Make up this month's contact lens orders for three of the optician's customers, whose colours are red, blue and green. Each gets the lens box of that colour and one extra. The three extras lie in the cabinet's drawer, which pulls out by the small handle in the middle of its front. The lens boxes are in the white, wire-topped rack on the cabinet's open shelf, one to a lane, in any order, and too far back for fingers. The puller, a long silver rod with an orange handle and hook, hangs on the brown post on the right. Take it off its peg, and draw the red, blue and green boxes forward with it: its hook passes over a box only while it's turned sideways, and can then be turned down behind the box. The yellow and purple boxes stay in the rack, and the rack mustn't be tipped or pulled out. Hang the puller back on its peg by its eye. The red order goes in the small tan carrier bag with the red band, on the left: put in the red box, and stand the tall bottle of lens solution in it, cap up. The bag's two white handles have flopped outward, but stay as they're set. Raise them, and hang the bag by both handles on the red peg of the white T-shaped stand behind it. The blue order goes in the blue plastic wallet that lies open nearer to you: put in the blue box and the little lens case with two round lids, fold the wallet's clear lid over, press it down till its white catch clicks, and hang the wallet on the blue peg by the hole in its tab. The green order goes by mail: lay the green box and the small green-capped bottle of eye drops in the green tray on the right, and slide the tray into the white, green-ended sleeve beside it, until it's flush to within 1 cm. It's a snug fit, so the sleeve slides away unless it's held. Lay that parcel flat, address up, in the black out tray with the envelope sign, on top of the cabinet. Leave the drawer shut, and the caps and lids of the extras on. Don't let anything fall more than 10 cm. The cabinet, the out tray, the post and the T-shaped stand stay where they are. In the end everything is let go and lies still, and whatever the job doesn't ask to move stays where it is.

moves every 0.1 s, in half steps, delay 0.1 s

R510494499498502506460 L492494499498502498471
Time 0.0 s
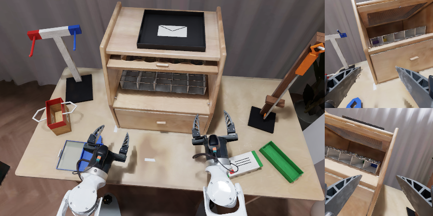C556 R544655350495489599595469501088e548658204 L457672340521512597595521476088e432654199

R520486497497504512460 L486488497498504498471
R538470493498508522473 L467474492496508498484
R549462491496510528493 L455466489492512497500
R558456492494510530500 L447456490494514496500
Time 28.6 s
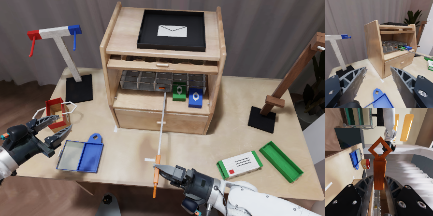C556 R494655302407499536501400500024e607611237 L423644332556526579582500442060e401643205

R509496570
R509496572
R509496574
R509496574
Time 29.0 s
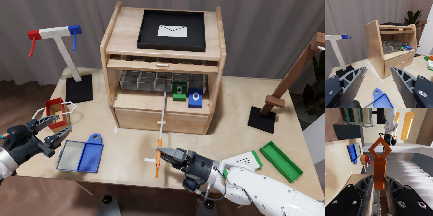C556 R495654316407499536501400500024e605615243 L423644332556526579582500442060e401643205

R511496571
R511498571
R509498574
R509500574e476524530
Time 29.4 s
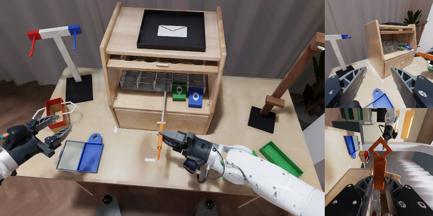C556 R497654330407499536501400500024e602618249 L423644332556526579582500442060e401643205

R511500573e474524528
R513500573
R511500573
R511498571502502498490
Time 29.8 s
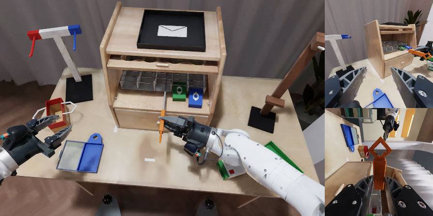C556 R498654344407499536501400500024e596622256 L423644332556526579582500442060e401643205

R511498567502502496490
R509500541501502480490
R507502516498502468490
R504494502500500466490
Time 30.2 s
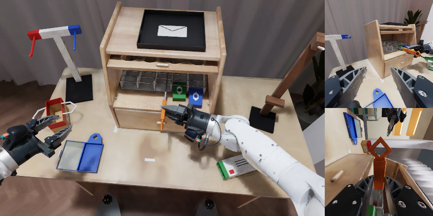C556 R499655354407509537490400501024e593621262 L423644332556526579582500442060e401643205

R500498496499498464490
R502496498498498464490
R502496498498498464490
R502496500499500464490
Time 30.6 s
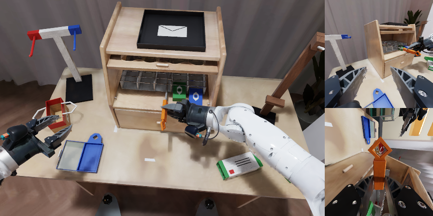C556 R500657354413535536464407503024e597615262 L423644332556526579582500442060e401643205

R500496500500500466490
R500494494498498470490e499488508
R499494488498498474490e498490506
R494492472501498488490
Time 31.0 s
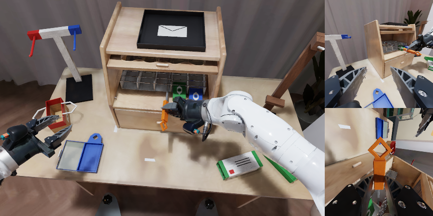C556 R501657353425556535442419505024e598610263 L423644332556526579582500442060e401643205

R493494458
R496502442
R493504432
R493502428
